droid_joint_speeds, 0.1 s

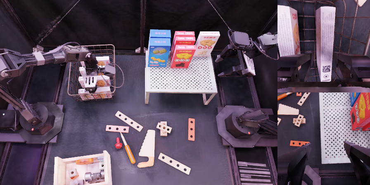R joints -72 -42 27 38 90 -68, 130 -291 327, 0 65 -76, 100 0 0, 56. L joints 40 1 31 -9 65 35, 154 233 84, -20 -2 -98, -97 -13 20, 36. Camera -293 8 957, 44 0 -90, 2 -100 1

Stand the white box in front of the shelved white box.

[0.00, 0.00, 0.00, 0.00, 0.00, 0.00, 0.00, -0.01, 0.07, 0.03, -0.01, -0.09, 0.01, 0.34]
